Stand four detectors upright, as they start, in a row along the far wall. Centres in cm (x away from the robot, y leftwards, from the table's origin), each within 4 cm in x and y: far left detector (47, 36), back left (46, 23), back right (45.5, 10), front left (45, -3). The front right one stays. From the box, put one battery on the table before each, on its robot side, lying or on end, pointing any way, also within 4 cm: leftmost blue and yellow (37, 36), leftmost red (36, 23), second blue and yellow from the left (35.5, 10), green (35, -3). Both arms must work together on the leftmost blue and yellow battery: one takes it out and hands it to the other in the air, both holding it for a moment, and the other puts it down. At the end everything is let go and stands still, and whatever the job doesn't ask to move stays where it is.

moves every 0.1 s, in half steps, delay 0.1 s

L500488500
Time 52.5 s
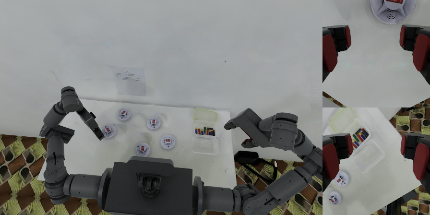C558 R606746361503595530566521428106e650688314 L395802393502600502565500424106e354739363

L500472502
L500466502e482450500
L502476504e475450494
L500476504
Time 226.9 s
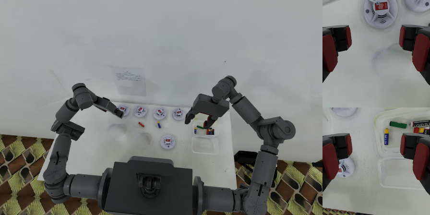C558 R562788400482598504596518481106e620696342 L422793424514595527588500453106e368738370

R482512502503498508500
R484514502503498508500
R480516504501498508500
R478518504501500510500
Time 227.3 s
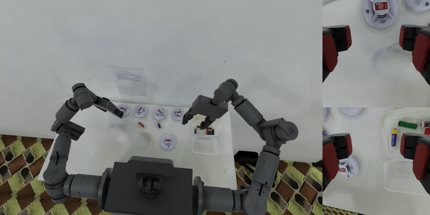C558 R558791401476597505595525483106e624699342 L422793424514595527588500453106e368738370

R478520502501498510500
R480520504501498510500
R478520504503498508500
R480518502503500508500
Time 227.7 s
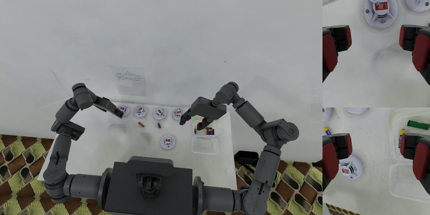C558 R553795402469595506594531484106e627703342 L422793424514595527588500453106e368738370

R488522501
R496526500
R498528500
R498528502
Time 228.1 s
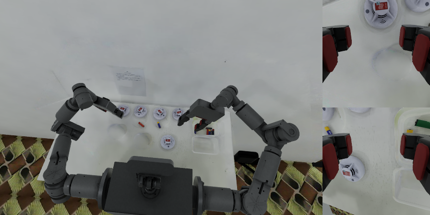C558 R550800402466594506593534485106e629706341 L422793424514595527588500453106e368738370

R500524500
R500522500
R510512497
R522506496
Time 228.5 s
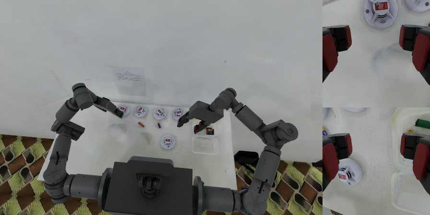C558 R551804402466594506593534485106e630708341 L422793424514595527588500453106e368738370

R528502495
R527500493
R518500496
R518500496
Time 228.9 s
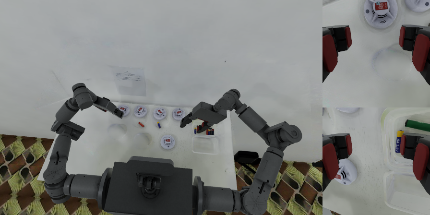C558 R556805401466594507593535484106e634709339 L422793424514595527588500453106e368738370

R524500494
R520500496
R510488499
R504476500
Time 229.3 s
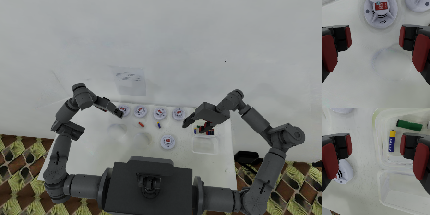C558 R560804401466594507593534484106e636708338 L422793424514595527588500453106e368738370

R504472500500500498500
R504472500
R504472498500500498500
R504474500500500496500
